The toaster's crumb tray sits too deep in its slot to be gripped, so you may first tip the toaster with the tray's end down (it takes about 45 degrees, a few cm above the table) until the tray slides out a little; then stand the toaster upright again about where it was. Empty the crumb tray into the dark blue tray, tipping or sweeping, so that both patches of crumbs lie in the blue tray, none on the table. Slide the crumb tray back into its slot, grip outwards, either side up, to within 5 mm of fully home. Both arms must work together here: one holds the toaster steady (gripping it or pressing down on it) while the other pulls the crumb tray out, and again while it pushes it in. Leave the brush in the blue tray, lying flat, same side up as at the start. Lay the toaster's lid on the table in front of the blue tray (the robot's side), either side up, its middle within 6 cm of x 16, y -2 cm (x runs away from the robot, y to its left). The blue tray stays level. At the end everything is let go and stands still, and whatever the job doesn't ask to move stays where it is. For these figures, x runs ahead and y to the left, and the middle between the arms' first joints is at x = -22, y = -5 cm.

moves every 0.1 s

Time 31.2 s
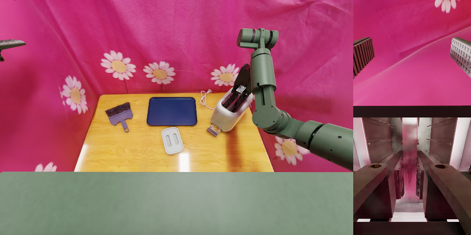C558 R581660369499600500428499569012e564588299 L401542347493539592465585461087e420494194

L501420480521502521500e496534447
L502414472522501522500e496541447
L504408462524499524500e496548449
L506404451527497525500e496555452
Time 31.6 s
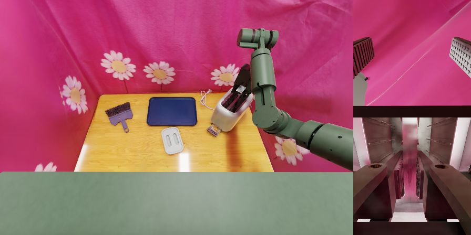C558 R581660369499600500428499569012e564588299 L402503333485501599435575490087e418512172

L510404440528495525500e496560458
L514408428529493524500e500565465
L517413416531492524500e494567470
L522424408531492522500e494568478
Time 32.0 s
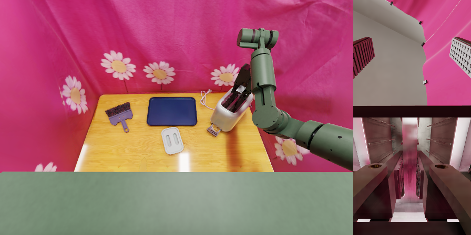C558 R581660369499600500428499569012e564588299 L409464299484451586412546509087e416540158

L525434400531490521500e496569485
L528449398529489519500e496566492
L530463400528489517500e496561498
L531475404527490515500e497556502
